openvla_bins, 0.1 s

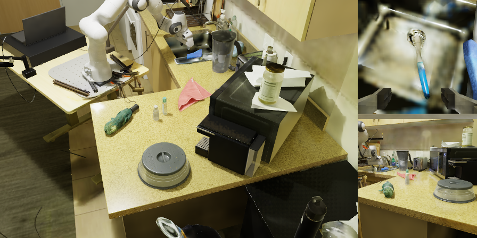R 47 -569 2576, 16 70 70, 59 50 -63, 73. Camera 1240, 0 -77 -64

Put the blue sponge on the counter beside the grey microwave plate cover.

132 132 117 131 134 128 241
